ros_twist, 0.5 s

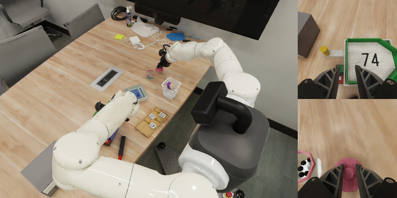R 529 -575 54, 55 -10 -83, -18 -98 0, 17. L 481 47 172, 54 13 -83, 24 -97 1, 26. Camera 31 322 956, 34 -52 -78, -83 -56 1

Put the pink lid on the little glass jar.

right_twist: {linear: {x: -0.015, y: 0.069, z: 0.162}, angular: {x: 0.00, y: 0.02, z: -0.38}}
right_gripper: {position: 0.000}
left_twist: {linear: {x: 0.000, y: -0.001, z: 0.000}, angular: {x: 0.00, y: 0.00, z: 0.00}}
left_gripper: {position: 0.026}
